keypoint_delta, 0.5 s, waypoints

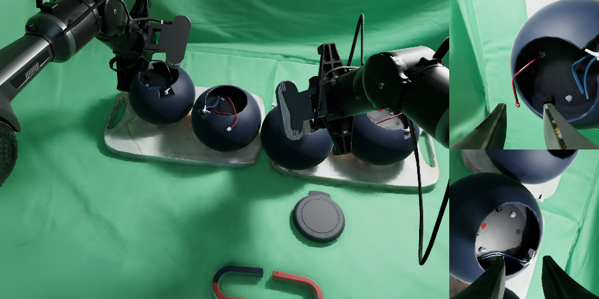R 146 445 426, -19 80 57, -15 -60 79, 27. L -142 451 559, 14 82 56, -21 57 -79, 27. Camera 615, 0 80 60, 100 0 0

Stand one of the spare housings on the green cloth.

R491502524507502496500510489 L504501501502498502501504495
